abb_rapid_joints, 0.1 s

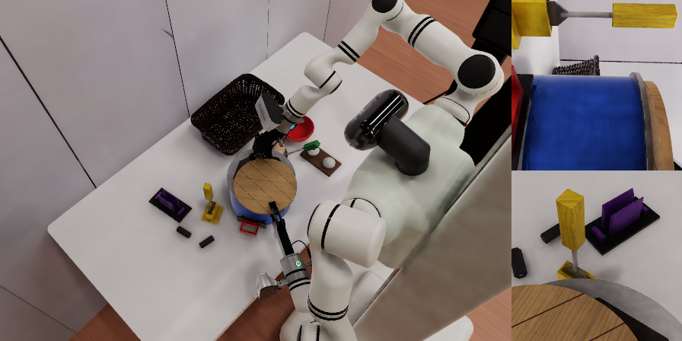R joints 85 82 6 88 -119 21 43, 385 33 146, 29 49 -82, 86 -51 1, 0. L joints 19 -108 -23 -50 153 75 -79, 230 120 139, 86 -51 0, 0 0 100, 39. Camera -96 540 1202, 36 -39 -85, -74 -68 0
T_ROB_R: MoveAbsJ [85.0,82.1,6.3,88.4,-118.8,20.6,42.5], vmax, fine, tool0;
T_ROB_R: g_MoveTo 0.0;
T_ROB_L: MoveAbsJ [19.1,-107.6,-23.2,-50.5,152.5,75.4,-79.2], vmax, fine, tool0;
T_ROB_L: g_MoveTo 38.9;

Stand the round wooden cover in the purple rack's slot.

T_ROB_R: MoveAbsJ [84.1,82.6,7.8,89.9,-121.6,22.5,44.6], vmax, fine, tool0;
T_ROB_R: g_MoveTo 0.1;
T_ROB_L: g_MoveTo 38.8;
